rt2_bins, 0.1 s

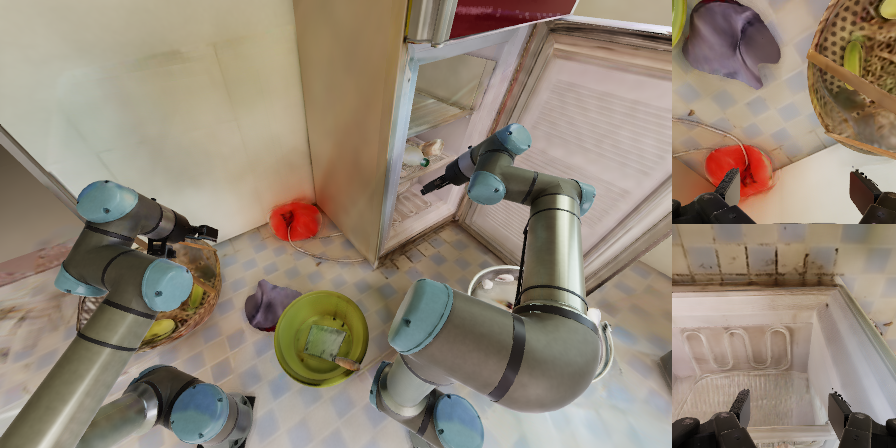R 619 -328 417, 45 34 -83, -56 83 3, 66. L 375 380 421, 48 3 -88, -4 100 1, 88. Camera -86 -47 967, 69 5 -72, 4 -100 -2

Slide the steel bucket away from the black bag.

0 114 118 118 116 150 126 38 128 128 128 128 128 128 0
